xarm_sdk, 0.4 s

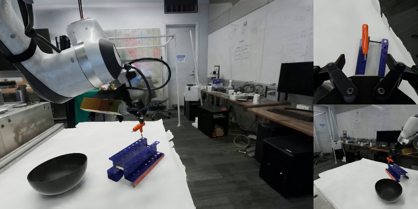R 639 -79 178, 45 -18 -87, -36 -93 1, 88. Camera 102 -216 362, 97 7 -22, 6 -100 -5
arm.set_servo_cartesian([638.9, -79.3, 178.0, 179.6, -29.0, -20.7])
arm.set_gripper_position(850)

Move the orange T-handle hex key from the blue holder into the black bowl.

arm.set_servo_cartesian([643.5, -83.1, 180.3, 179.6, -29.9, -20.8])
